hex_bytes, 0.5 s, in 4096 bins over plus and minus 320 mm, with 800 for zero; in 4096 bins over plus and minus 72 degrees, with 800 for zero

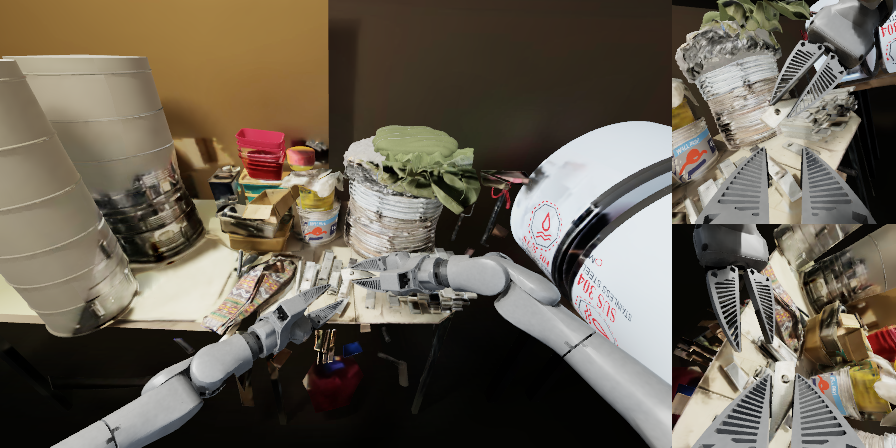R 63 512 553, -68 51 53, -14 -80 58, 28. L -3 561 519, 67 19 72, 64 35 -68, 45. Base. Camera 670, 1 54 84, 100 -1 0

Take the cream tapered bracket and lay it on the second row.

800800800800800800FFF7705F788C96675E7159D0800800800
